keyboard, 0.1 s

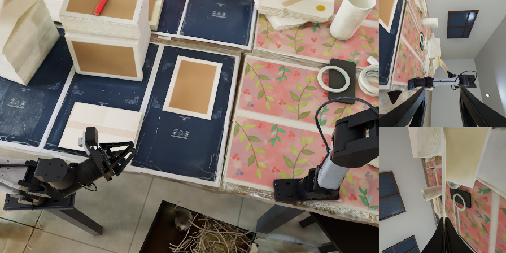R 652 748 343, 30 50 81, -23 87 -44, 2. L -144 793 311, 85 1 53, 1 -100 0, 44. Camera 1026, 1 90 43, 100 -1 0

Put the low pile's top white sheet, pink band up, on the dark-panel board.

R> d1 r1 w23 i1 q3 l1 x2 L> x1
